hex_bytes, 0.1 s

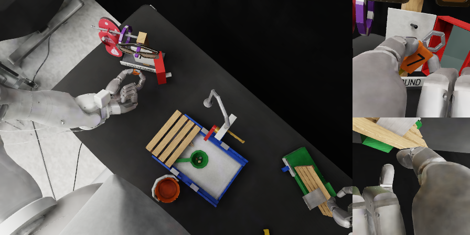R 468 803 -63, -12 96 25, -89 0 -45, 14, tips -39 -87 192, -35 -106 191, -19 -80 96, 0 -82 92, 20 -87 81. L -142 874 352, 46 -30 84, 81 53 -25, 20, tips -41 86 194, -40 114 195, -17 78 100, 1 80 93, 21 83 84. Camera 998, 0 98 21, 100 0 0

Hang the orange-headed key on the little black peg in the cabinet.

800800800800800800D1A8008008008008008008008008008008008008008008007F67FB80480E7CC7F5FFF800800800800800800800800800800800800800800800
